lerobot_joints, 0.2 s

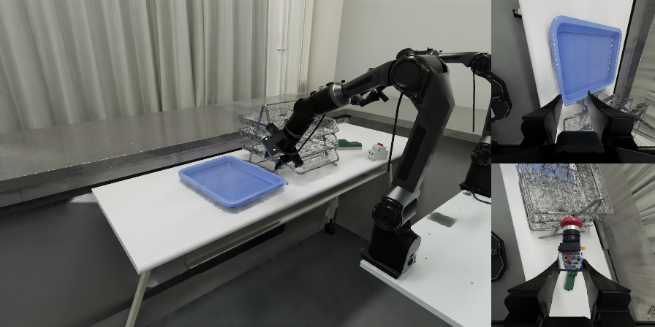R joints 0 96 -87 33 56 -94, 434 -202 254, 52 43 -74, 86 -27 44, 37. L joints 5 87 -52 -5 27 -83, 369 319 141, 56 2 -83, 83 3 56, 47. Camera -235 875 472, 74 -55 -39, -60 -80 0
{"right_j1.pos": 0.0, "right_j2.pos": 96.1, "right_j3.pos": -87.0, "right_j4.pos": 33.3, "right_j5.pos": 55.6, "right_j6.pos": -93.6, "right_grip.pos": 37, "left_j1.pos": 5.1, "left_j2.pos": 86.7, "left_j3.pos": -52.1, "left_j4.pos": -5.3, "left_j5.pos": 27.1, "left_j6.pos": -83.2, "left_grip.pos": 47}

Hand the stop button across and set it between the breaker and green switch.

{"right_j1.pos": -10.3, "right_j2.pos": 102.2, "right_j3.pos": -83.9, "right_j4.pos": 36.3, "right_j5.pos": 60.6, "right_j6.pos": -100.3, "right_grip.pos": 20, "left_j1.pos": 9.8, "left_j2.pos": 94.6, "left_j3.pos": -49.0, "left_j4.pos": -8.4, "left_j5.pos": 21.8, "left_j6.pos": -78.3, "left_grip.pos": 46}
